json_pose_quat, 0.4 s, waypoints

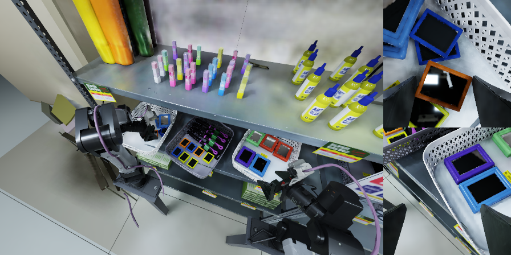R 164 -209 151, 68 65 -34, 69 -72 0, 86. L 257 370 32, 59 -53 -61, -64 -76 5, 63. Camera -120 1 700, 58 22 -79, 35 -94 0
{"right": {"position": [0.164, -0.209, 0.151], "rotation": [0.217, -0.760, -0.305, -0.532], "gripper": 0.086}, "left": {"position": [0.257, 0.370, 0.032], "rotation": [0.173, 0.846, -0.297, 0.407], "gripper": 0.063}}

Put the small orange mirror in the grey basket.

{"right": {"position": [0.161, -0.208, 0.142], "rotation": [0.224, -0.757, -0.312, -0.529], "gripper": 0.087}, "left": {"position": [0.269, 0.377, 0.062], "rotation": [0.161, 0.823, -0.309, 0.449], "gripper": 0.022}}
